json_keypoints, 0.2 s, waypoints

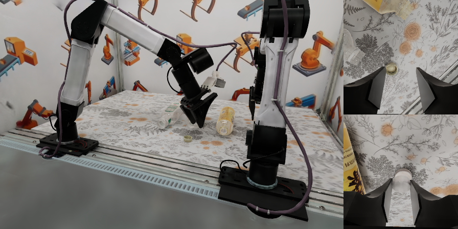R 360 -289 59, 30 3 -95, 6 -100 -1, 31. L 187 -94 76, 23 -45 -86, -73 -67 15, 56. Camera -505 -263 358, 88 34 -34, 36 -93 0
{"right": {"points": [323.9, -292.2, 173.4, 358.9, -263.1, 59.4, 362.1, -314.4, 58.9]}, "left": {"points": [159.2, -41.1, 179.9, 159.5, -119.8, 81.7, 214.8, -69.2, 70.6]}}

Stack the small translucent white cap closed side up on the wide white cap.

{"right": {"points": [324.2, -294.6, 164.8, 349.3, -270.4, 47.7, 351.0, -315.6, 47.5]}, "left": {"points": [156.5, -36.0, 155.5, 156.4, -96.5, 45.0, 213.9, -45.7, 43.8]}}
